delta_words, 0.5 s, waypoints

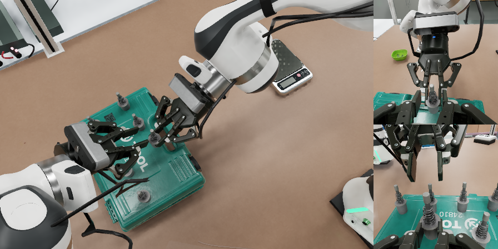R -64 642 269, -71 49 -51, -58 0 81, 26. L -99 571 241, 71 47 52, 59 0 -81, 36. Camera 810, 1 90 43, 100 -1 0

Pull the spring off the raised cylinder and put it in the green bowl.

R up 11 near 2 tipnear 1 ccw 1 tipleft 1 close 26 L right 0 close 1
